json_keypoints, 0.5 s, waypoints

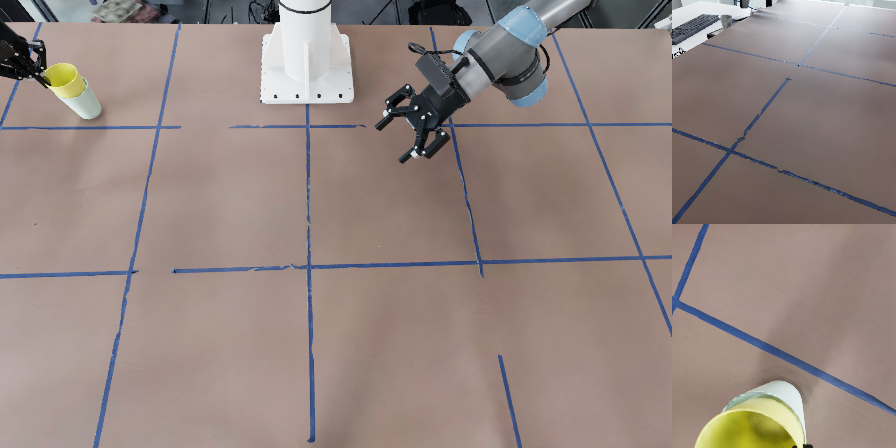R 161 -618 124, -6 12 -99, 41 -90 -14, 3. L 403 163 189, 32 -70 -64, -91 -41 0, 87. Camera 848 4 805, -40 6 -91, 5 100 5
{"right": {"points": [167.9, -632.5, 243.0, 156.2, -607.2, 125.7, 165.7, -628.1, 122.6]}, "left": {"points": [365.4, 246.8, 265.7, 354.6, 140.9, 188.6, 452.3, 185.4, 188.5]}}

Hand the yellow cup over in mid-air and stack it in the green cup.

{"right": {"points": [168.2, -631.8, 230.7, 157.3, -607.7, 113.2, 165.6, -625.8, 110.4]}, "left": {"points": [365.4, 246.7, 265.8, 354.2, 140.7, 188.6, 452.7, 185.5, 188.6]}}
